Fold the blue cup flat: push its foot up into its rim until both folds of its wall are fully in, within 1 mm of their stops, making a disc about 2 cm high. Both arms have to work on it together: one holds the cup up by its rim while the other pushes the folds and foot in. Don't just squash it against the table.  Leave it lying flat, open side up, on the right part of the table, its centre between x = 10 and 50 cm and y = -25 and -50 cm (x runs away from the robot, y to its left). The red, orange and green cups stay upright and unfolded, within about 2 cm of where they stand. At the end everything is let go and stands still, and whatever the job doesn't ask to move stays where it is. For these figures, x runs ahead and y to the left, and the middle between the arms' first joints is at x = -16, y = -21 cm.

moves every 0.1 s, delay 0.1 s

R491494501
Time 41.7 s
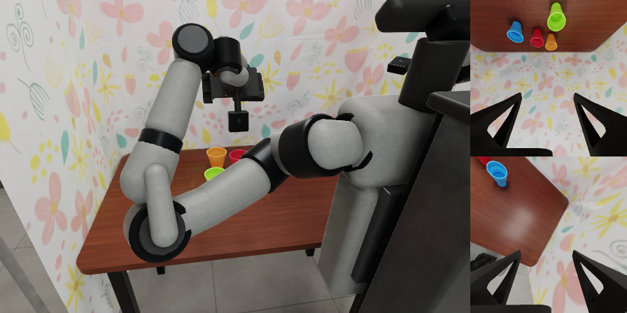C531 R614565417495581559572462558089e661516325 L496554408488563577401499485089e470573319

R481488500
R472485506
R469489509
R479492507
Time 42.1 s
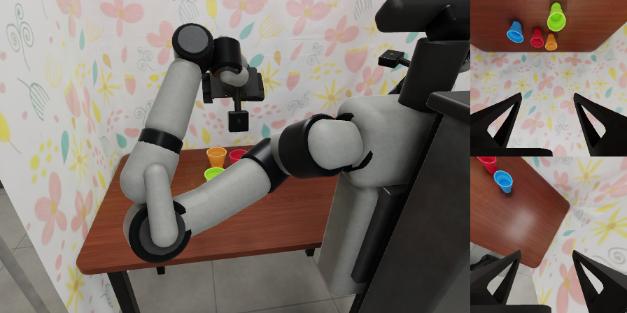C531 R606561418494581558573464558089e658509330 L496554408488563577401499485089e470573319

R479494509502499497500
R472498514
R475499512
R476503513498498499500
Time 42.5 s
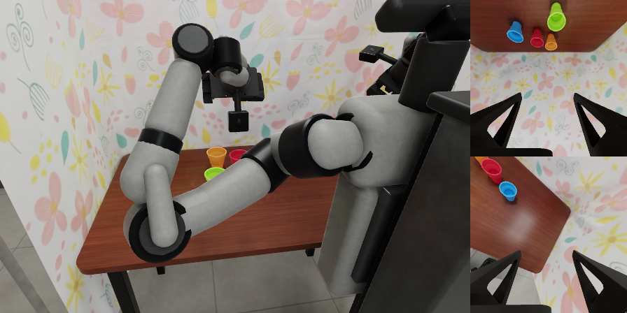C531 R595559423495580559572462558089e646495337 L496554408488563577401499485089e470573319

R473507516497497500500
R468510518496496500500
R470515516493494501500
R471516518492492501500
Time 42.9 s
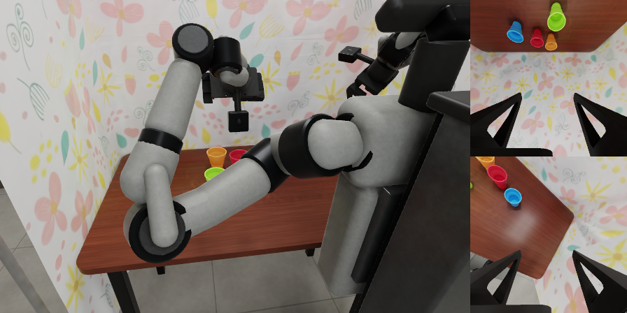C531 R585561429492582556570464562089e637489347 L496554408488563577401499485089e470573319

R471518517491492501500e472490531
R480512509494495501500e477493515
R482513509495494501500
R479517514493493502500
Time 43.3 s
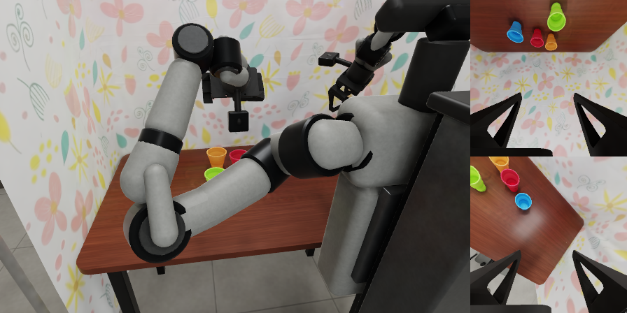C531 R576566436486587548565471571089e629485358 L496554408488563577401499485089e470573319

R473521518491491501500
R481514509494494501500
R483516508494495501500
R479520512493493501500
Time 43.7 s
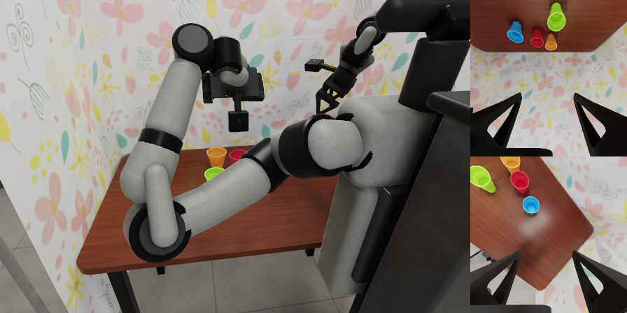C531 R568572442480590538558480579089e623487371 L496554408488563577401499485089e470573319

R474525515491492501500
R482518506493494501500
R483518506494494501500
R480521511493493501500
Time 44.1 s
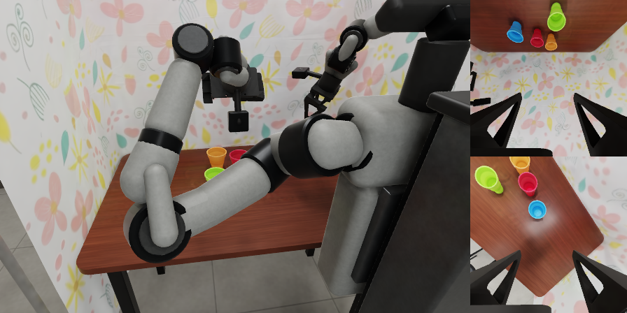C531 R560579448476593528551487585089e617491381 L496554408488563577401499485089e470573319

R475527513492492501500
R484520504494495501500
R484520503495497501500
R480523509496496501500
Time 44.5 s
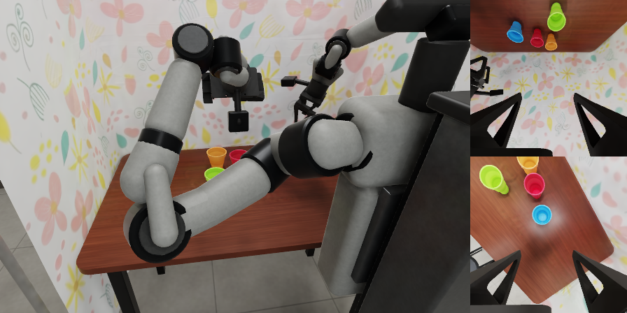C531 R554586452473594520545494589089e612495389 L496554408488563577401499485089e470573319

R475530510495495501500
R482521502495496500500
R483520502497498501500
R480524506
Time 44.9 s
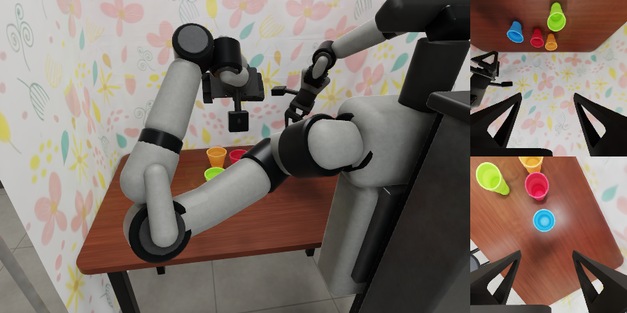C531 R547595456472595514541499591089e607502397 L496554408488563577401499485089e470573319

R477532507
R483522502
R484520501
R484522504
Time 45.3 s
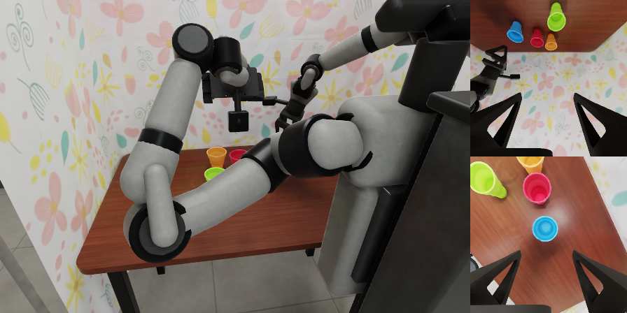C531 R540605459472595513541500591089e601510403 L496554408488563577401499485089e470573319

R483525503
R485521498
R489516500
R492513500
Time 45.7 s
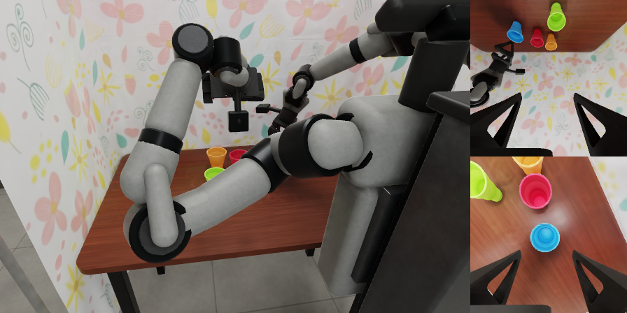C531 R536612460472595513541500591089e597515406 L496554408488563577401499485089e470573319

R493512499
R493511499
R495509500
R495508499
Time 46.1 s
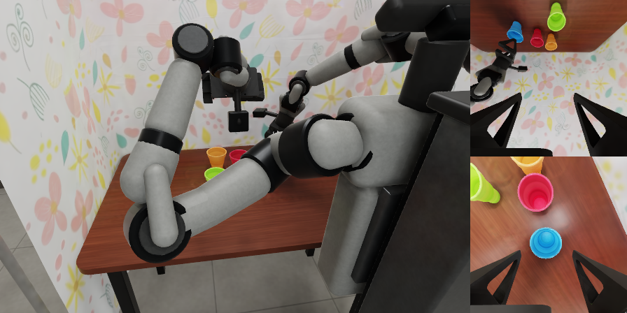C531 R533616460471595513541500591089e595519407 L496554408488563577401499485089e470573319

R496508500
R495509500
R497507499
R498504499
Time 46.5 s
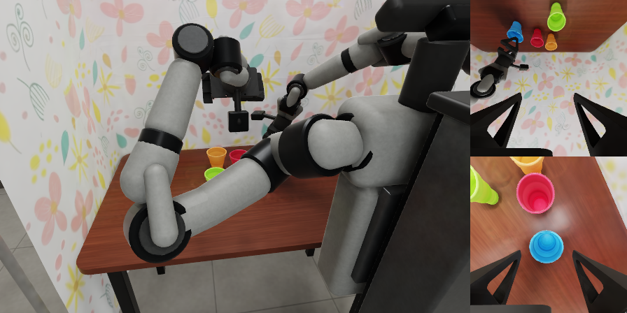C531 R531619460471595513541500591089e594520408 L496554408488563577401499485089e470573319

R499502499
R500502499
R500503499
R500502499
R500502499
hold
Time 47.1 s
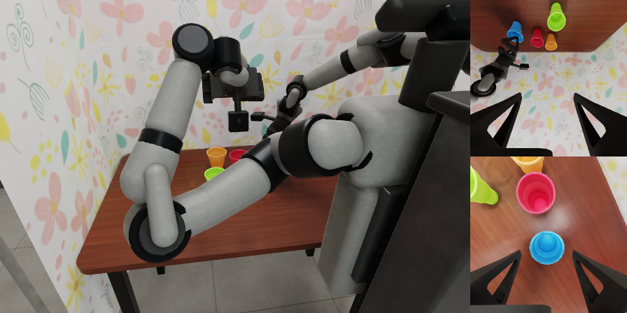C531 R531619460471595513541500591089e594521408 L496554408488563577401499485089e470573319

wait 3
R501510500
R501517500
R501515498
R500511500
